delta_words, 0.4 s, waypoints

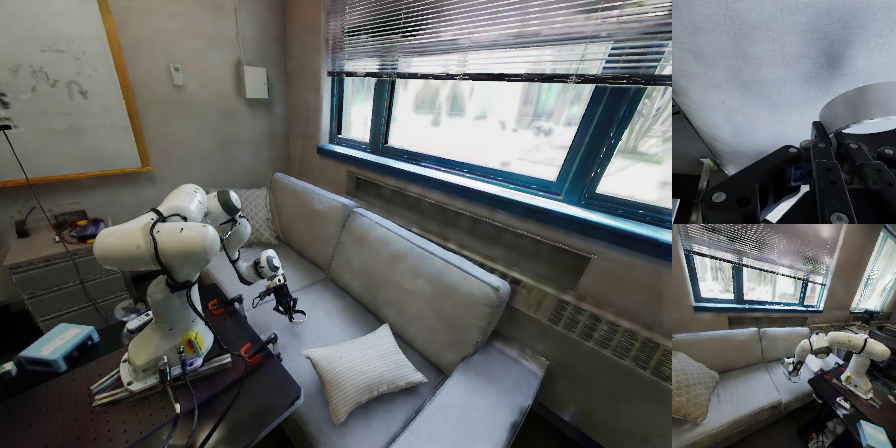R -168 974 948, 42 74 -53, 75 5 66, 7. Camera 1043, 2 44 90, 100 -5 0

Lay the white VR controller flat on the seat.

R right 8 down 39 away 7 tipaway 3 cw 1 tipright 2 close 7
